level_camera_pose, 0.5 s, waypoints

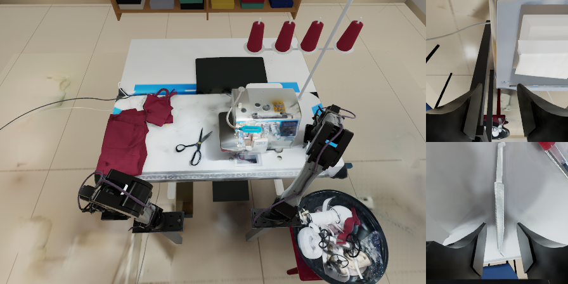R 507 956 541, 5 98 18, 96 0 -28, 45. L -366 999 227, -9 100 1, -4 -1 100, 52. Camera 971, 1 86 51, 100 -2 0
R627739385505598518596500472045 L409750307491600501496499600052

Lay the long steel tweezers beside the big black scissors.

R626738385504598518596501472000 L405750307487599500497500600052
